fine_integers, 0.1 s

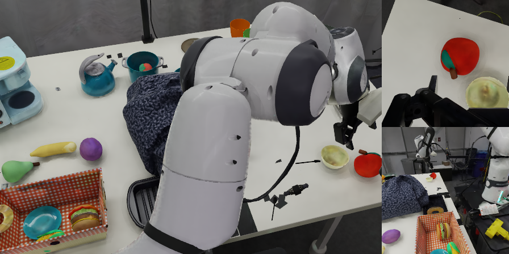R 378 -593 139, -24 -36 -90, -38 89 -25, 88. Camera -175 33 965, 64 -17 -75, -25 -97 0
37769,-59274,13906,5009,-27482,4545,8840

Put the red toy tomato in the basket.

38321,-59776,13523,4742,-27275,4605,8840
